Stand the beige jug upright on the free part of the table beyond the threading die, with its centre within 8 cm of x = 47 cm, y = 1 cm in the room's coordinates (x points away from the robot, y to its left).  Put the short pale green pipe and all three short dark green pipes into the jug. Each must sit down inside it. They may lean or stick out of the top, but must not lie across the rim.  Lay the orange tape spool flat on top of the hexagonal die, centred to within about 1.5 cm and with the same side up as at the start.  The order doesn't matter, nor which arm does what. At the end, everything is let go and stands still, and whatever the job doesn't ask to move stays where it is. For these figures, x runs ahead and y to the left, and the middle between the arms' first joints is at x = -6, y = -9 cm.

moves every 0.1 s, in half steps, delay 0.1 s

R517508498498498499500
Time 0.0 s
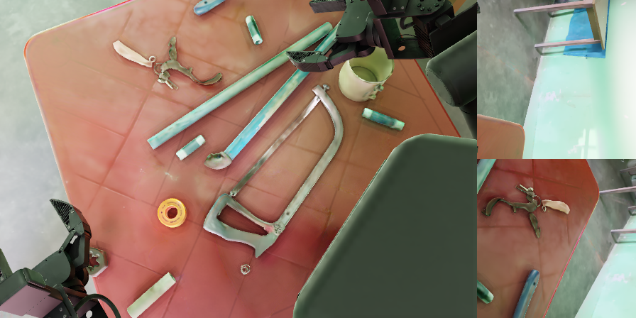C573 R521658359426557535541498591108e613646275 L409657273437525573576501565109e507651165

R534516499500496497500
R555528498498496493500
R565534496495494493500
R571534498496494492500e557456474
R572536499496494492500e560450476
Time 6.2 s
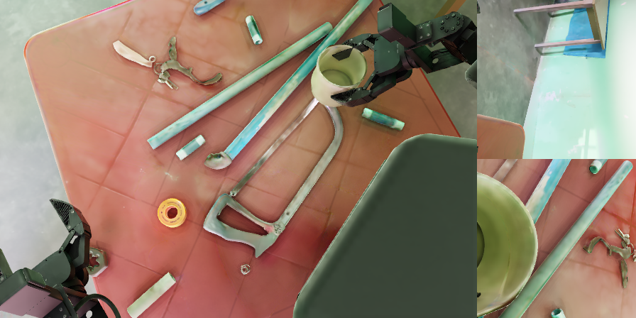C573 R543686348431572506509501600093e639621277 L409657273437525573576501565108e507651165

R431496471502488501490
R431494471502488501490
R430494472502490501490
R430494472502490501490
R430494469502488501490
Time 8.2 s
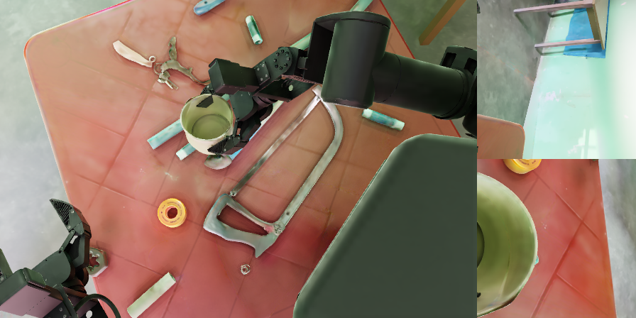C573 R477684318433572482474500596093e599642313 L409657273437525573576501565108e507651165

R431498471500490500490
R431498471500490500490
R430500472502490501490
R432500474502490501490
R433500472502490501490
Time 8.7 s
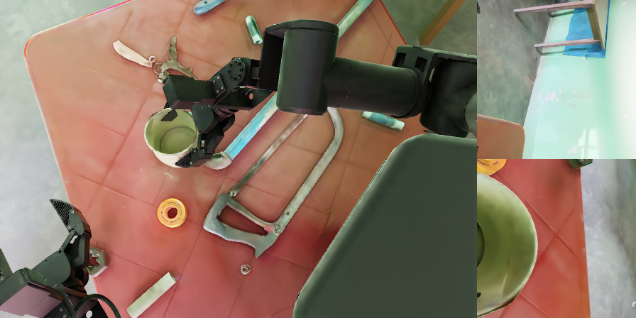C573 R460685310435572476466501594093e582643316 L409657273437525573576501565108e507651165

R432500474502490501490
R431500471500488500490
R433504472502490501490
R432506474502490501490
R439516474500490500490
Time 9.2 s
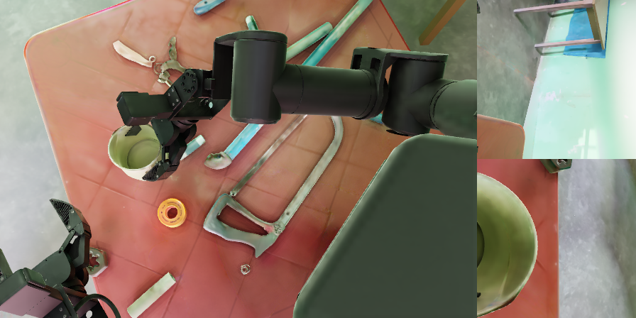C573 R444686303438572470457500590093e566643316 L409657273437525573576501565108e507651165

R447516480502492501490
R464514487
R475518490
R481522495500498500490
R487522494
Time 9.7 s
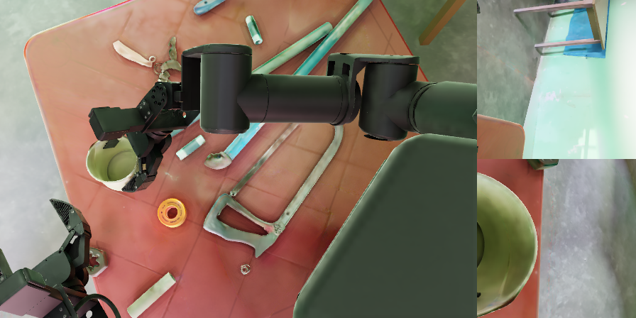C573 R434691298439572467453500588093e556642314 L409657273437525573576501565108e507651165

R488516496502498501490
R491514498e495492509
R496514502e498492512
R499512507
R500510503
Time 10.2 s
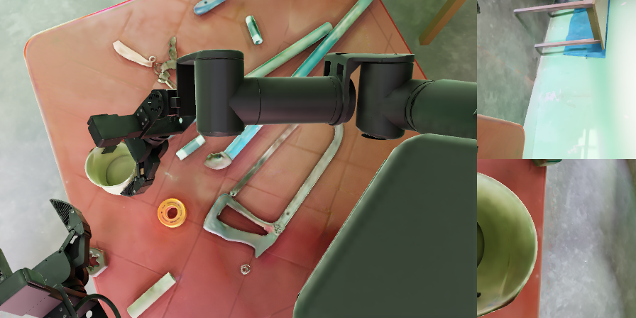C573 R432695298439572467452500588093e555641314 L409657273437525573576501565108e507651165

R500512500
R500512500
R500508500500500500516
R497504500500500500516
R500502500500500500514e497492510
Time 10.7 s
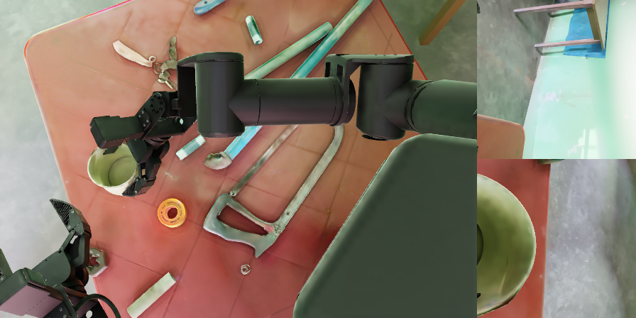C573 R432697298439572467452500588097e555641314 L409657273437525573576501565108e507651165

R500502500500500500507e498492512
R501500506
hold
hold
hold
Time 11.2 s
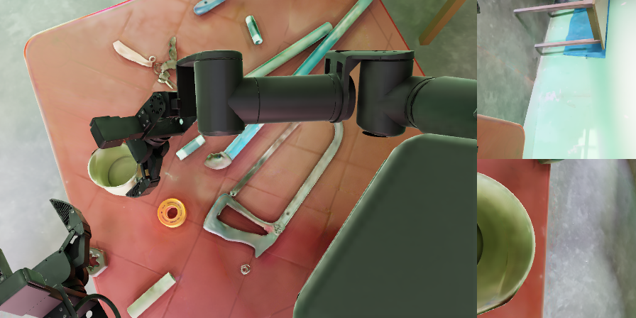C573 R432697298439572467452500588108e555640315 L409657273437525573576501565108e507651165

hold
hold
hold
R514480508
R528462517
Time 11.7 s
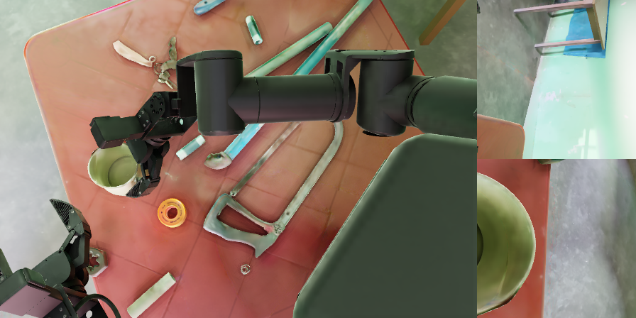C573 R433697298439572466452500588108e556640316 L409657273437525573576501565108e507651165

R540444527
R550436527
R551448536502508501500
R550464543502514504500
R551488546499520504493
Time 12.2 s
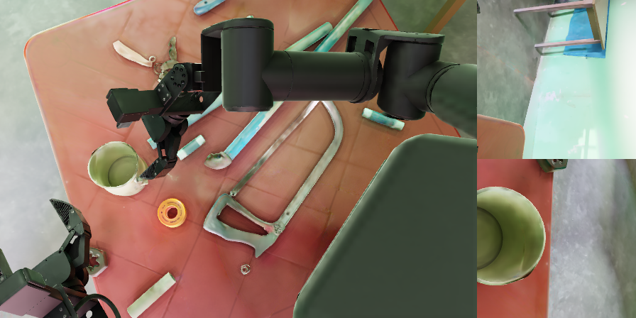C573 R443684305437572469455499589108e565639321 L409657273437525573576501565108e507651165

R550504550499526504493
R551514548500528503489
R551516548500528503492
R551514551501528506491
R551516551501530506494
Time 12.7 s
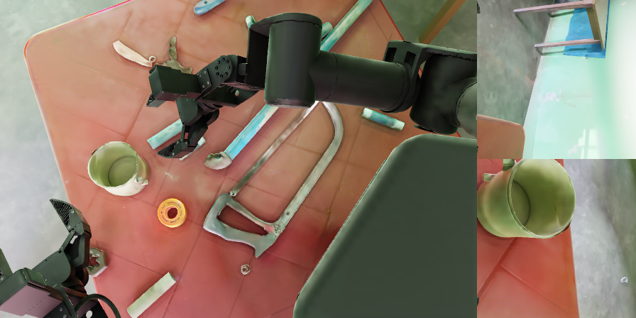C573 R454684319429569486477496597097e580643316 L409657273437525573576501565108e507651165

R553516550499530504491
R551514548499528504493
R550514550499528504491
R550514550499530504493e540516440
R550514550499530507491e537516437
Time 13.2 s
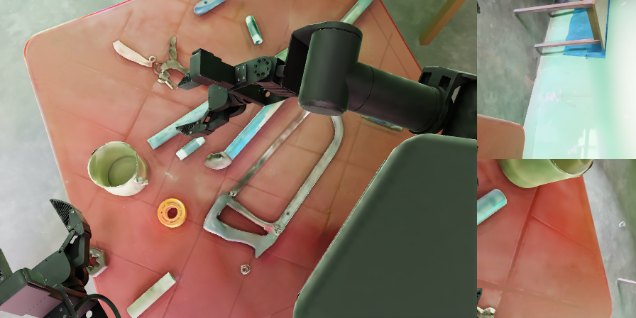C573 R467687333424565506503494600086e593647306 L409657273437525573576501565108e507651165

R551514548499530507494
R554518551499530504491
R551514551499528504494
R550514553502528504491
R550514553502530504493
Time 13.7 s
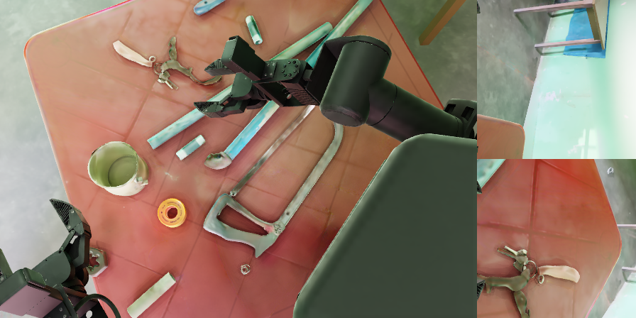C573 R478689346425560527529494595074e600650292 L409657273437525573576501565108e507651165

R551516551501530506491
R553516552501530506494
R553516552499530504491
R551516551499530504493e507498478
R552514554501530506491e511498486
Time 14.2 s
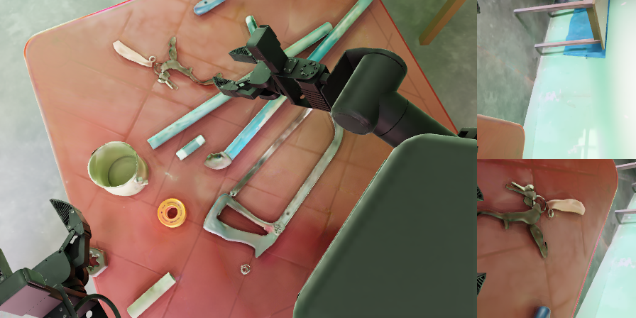C573 R490691360431556547554495584063e602651281 L409657273437525573576501565108e507651165

R553516552502528504494
R551516551499528504491
R548516546499528504493
R532510531500518503495e513494510
R525510523500514503494e521492522
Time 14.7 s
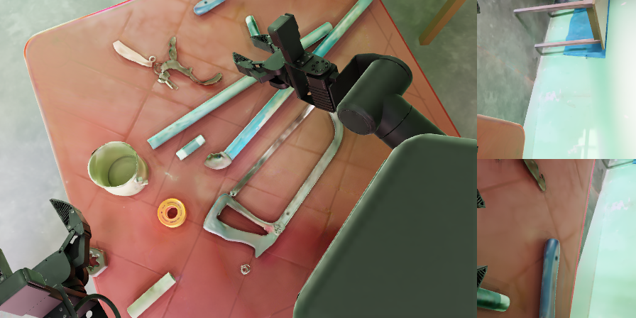C573 R502694373442552563573498569052e601651277 L409657273437525573576501565108e507651165

R529508528502514501495
R525510523499514502500
R521506522499512502500
R512502514500506500500e515492522
R510502510502506501500e522490527
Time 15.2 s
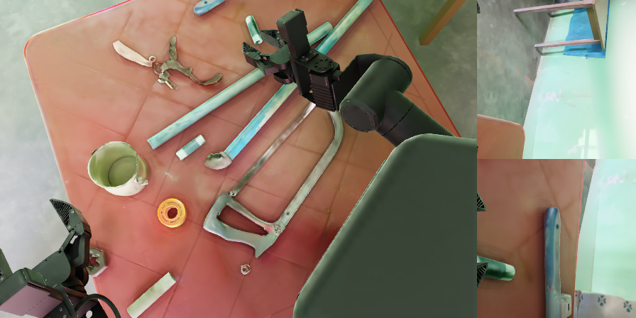C573 R507695379449551569580499560047e603651278 L409657273437525573576501565108e507651165

R511504512502504501500
R511510506497504500500
R511506509500506500500
R511504509e510494516
R509504507500506500500e515492520
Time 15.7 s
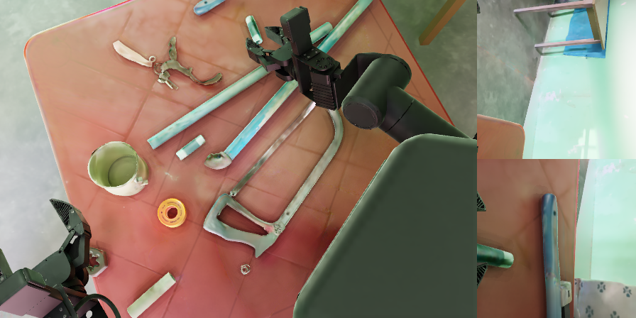C573 R509696381452550572583500556047e605650282 L409657273437525573576501565108e507651165

R509504507
R502504501
hold
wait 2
R496516512
R493532525499502502500
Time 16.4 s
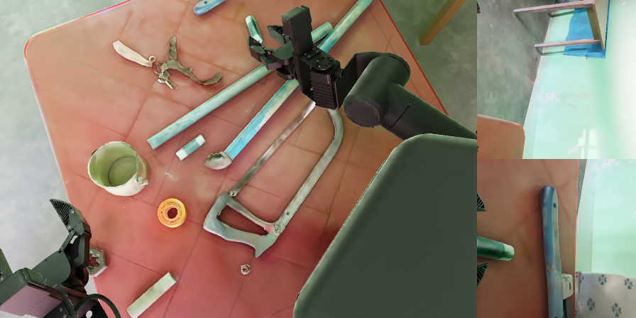C573 R511697383453550573584500554047e606649284 L409657273437525573576501565108e507651165

R489540527500502500493
R486540524500502500493
R486532517500500500494e484502526
R488522511e493498525
R495512506501500498484
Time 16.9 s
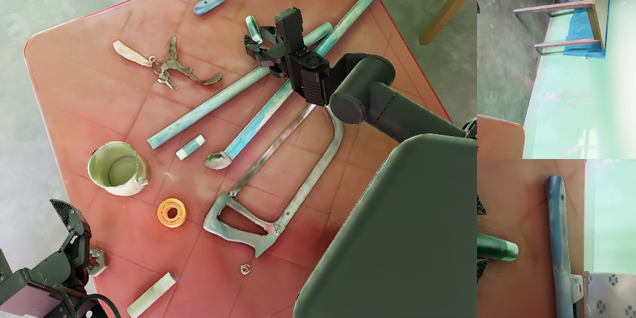C573 R508705389454550573585500553041e601650288 L409657273437525573576501565108e507651165

R497506500500500500484
R500502500500500500464
R501504498500500500471
R500502497500500500479
R500500497498500499480e507494513
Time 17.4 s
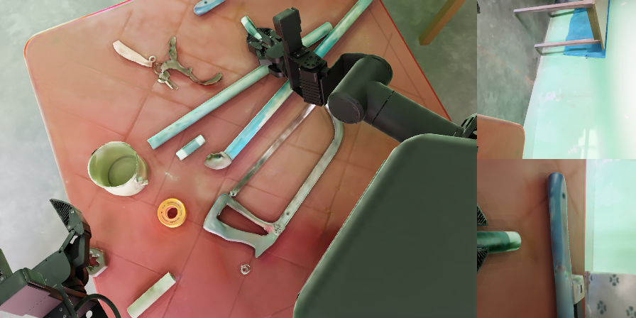C573 R508706389454550574585500553021e601650290 L409657273437525573576501565108e507651165

R500488497498500499480e513492516
R498474499
R498458499
R503446500
R503462502
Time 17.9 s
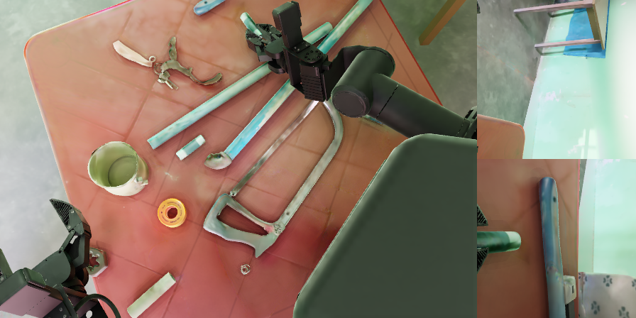C573 R507700389454551573585500553021e603648292 L409657273437525573576501565108e507651165

R502488501
R504504498
R502504497
R502504497
R501502498
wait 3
R488494486504490495504 L505504494494508501500
R477490471505482491500 L512508489490518500500
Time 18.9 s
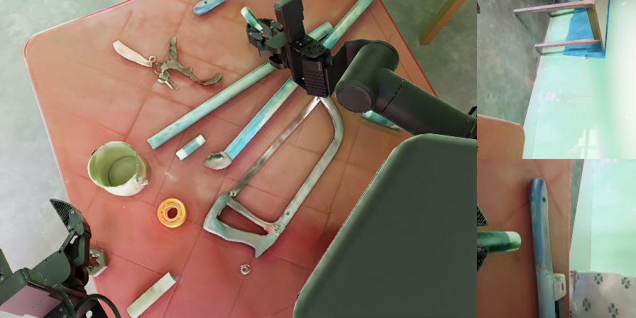C573 R507697389454550573584499554021e605648293 L409657273438525574577501564108e506651164

R465484457507472485500 L513512480484524500494
R457480451509466482500 L514514476480528502494e443468437
R454476448511466483500 L513514474479530501488e437462437
R456476447511466483500 L513514474479530501488
R453476447509464482500 L514512476480528502488
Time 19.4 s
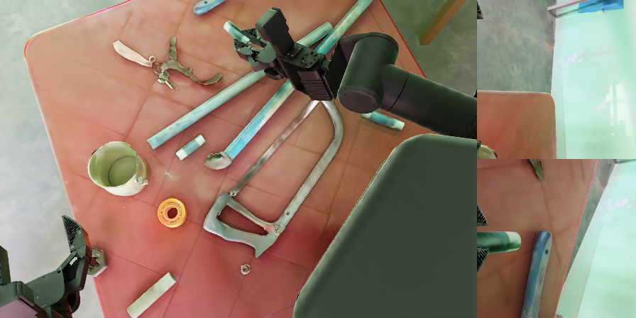C573 R498693377443553563567484573021e609643300 L414660268458537583590509542100e495644152

R453474447509464482500 L514514476480528502491
R452472449511464483500e493484541 L514516476482526501490
R452474449511464483500e486484540 L512514476482526501493
R453474450510466485500 L513514477482526501490
R453472450511466483500 L512512479483526502493
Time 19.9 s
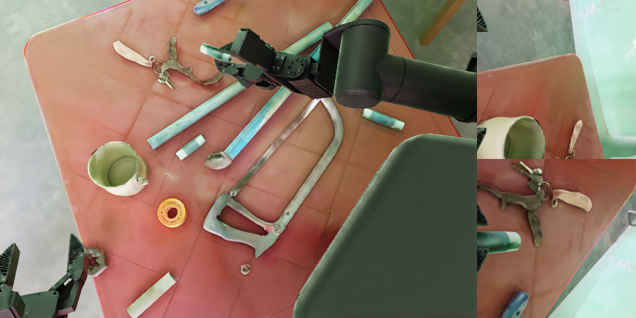C573 R487688363435559548537469588021e608639311 L419664263479551584598514516085e482635143

R453472450511466483500 L512512482483526502491
R450470447511464483500 L511512480483524502494
R450470450511464483500 L509510482484524500492
R450470450512464484500 L512512482484524500494
R452470451512466484500 L511510483486522502492
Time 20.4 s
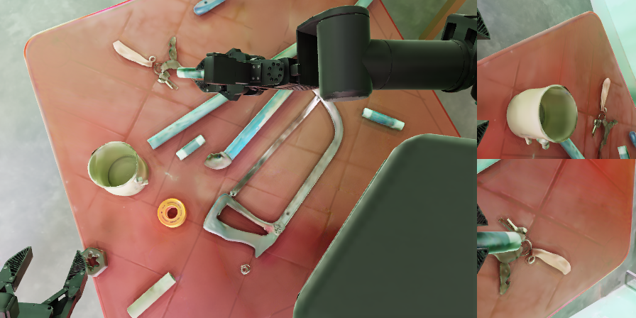C573 R476683349433567532502459591021e599633325 L422667258498563578598515491073e471624139

R453470450511466483500 L512510484486522502494
R450470450510464485500 L512512484486522502493
R451470453511464483500 L511510486486522502495
R454472455512466484500 L511510486486522502493
R451468453512466484500 L510508485487520500495
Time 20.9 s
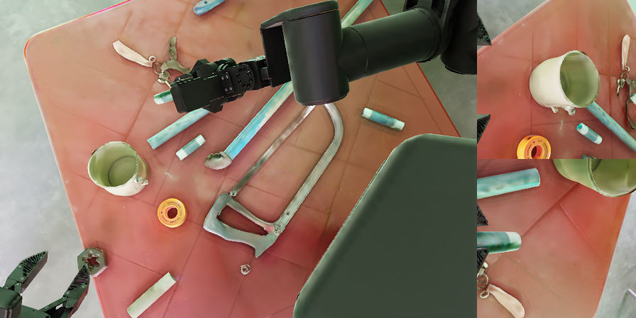C573 R465678335437576517467454583021e583624336 L426669254512572568594513469063e463616138

R453472453511466483500 L510510485487518500493
R451470453512466484500 L508510486489518501495
R451470456512466484500 L509508489489518501494
R451470453512464484500 L507508488489518501500
R451472456512466484500 L509506489489516501495
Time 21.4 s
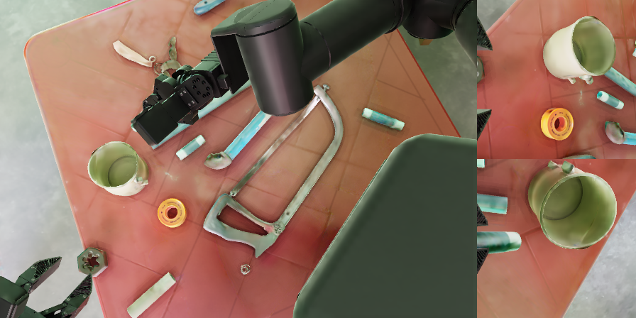C573 R455673321447584505436456563021e563612342 L429672250523579557588509453055e456610140

R452476454511466483500 L507506488490516500500
R452482454512466484500 L506506489492516501495
R452488457512466484500 L505506491492514501500
R457504464511466483500 L507506491492512501495
R462516474512468484500 L506504492492512501500
